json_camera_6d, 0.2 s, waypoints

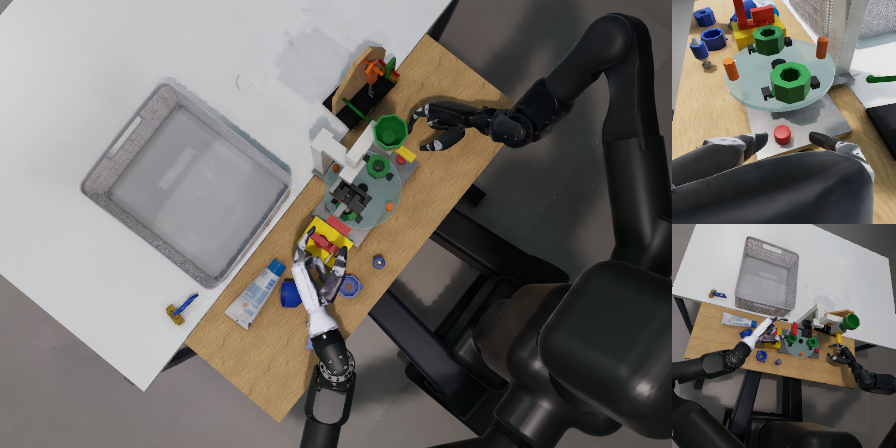R 167 -171 1304, -70 60 40, -59 -79 15, 35, tips -30 94 161, -35 147 176, -32 94 110, -52 98 108, -68 101 103. L -11 35 1161, 59 -81 0, -81 -59 7, 57, tips -7 103 161, -6 180 165, 9 105 109, 27 109 111, 48 115 108. Camera 1351, 0 -10 -99
{"right": {"position": [0.167, -0.171, 1.304], "rotation": [-0.402, 0.136, -0.905, -0.593, -0.792, 0.145], "gripper": 0.035, "thumb": [-0.030, 0.094, 0.161], "index": [-0.035, 0.147, 0.176], "middle": [-0.032, 0.094, 0.110], "ring": [-0.052, 0.098, 0.108], "little": [-0.068, 0.101, 0.103]}, "left": {"position": [-0.011, 0.035, 1.161], "rotation": [0.058, 0.038, 0.998, -0.808, -0.586, 0.069], "gripper": 0.057, "thumb": [-0.007, 0.103, 0.161], "index": [-0.006, 0.180, 0.165], "middle": [0.009, 0.105, 0.109], "ring": [0.027, 0.109, 0.111], "little": [0.048, 0.115, 0.108]}}

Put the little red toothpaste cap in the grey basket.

{"right": {"position": [0.156, -0.156, 1.321], "rotation": [-0.390, 0.194, -0.900, -0.621, -0.777, 0.101], "gripper": 0.041, "thumb": [-0.030, 0.095, 0.160], "index": [-0.035, 0.147, 0.176], "middle": [-0.032, 0.094, 0.110], "ring": [-0.052, 0.098, 0.108], "little": [-0.068, 0.101, 0.103]}, "left": {"position": [-0.011, 0.035, 1.161], "rotation": [0.057, 0.032, 0.998, -0.806, -0.589, 0.065], "gripper": 0.061, "thumb": [-0.007, 0.104, 0.161], "index": [-0.006, 0.179, 0.166], "middle": [0.009, 0.105, 0.109], "ring": [0.027, 0.109, 0.111], "little": [0.048, 0.115, 0.108]}}
